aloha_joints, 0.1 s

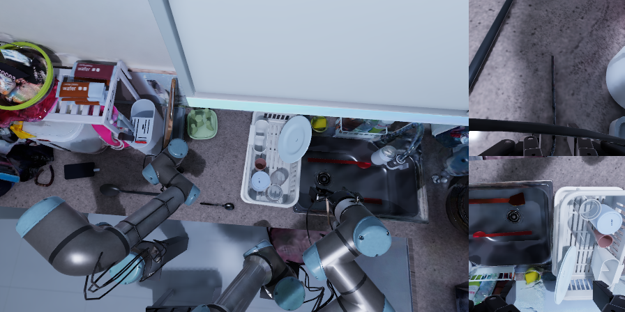R joints 46 -126 111 -95 -70 -41, 377 -357 614, 46 3 -89, -2 100 2, 88. L joints 60 -78 125 -122 -77 39, 430 281 224, -11 33 -94, 94 33 1, 34. Camera 231 -67 1472, 23 3 -97, 14 -99 0
[1.046, -1.354, 2.178, -2.127, -1.345, 0.680, 0.39, 0.798, -2.202, 1.940, -1.652, -1.221, -0.720, 1.00]

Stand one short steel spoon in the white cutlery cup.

[1.047, -1.349, 2.180, -2.131, -1.342, 0.679, 0.39, 0.798, -2.202, 1.940, -1.652, -1.221, -0.720, 1.00]
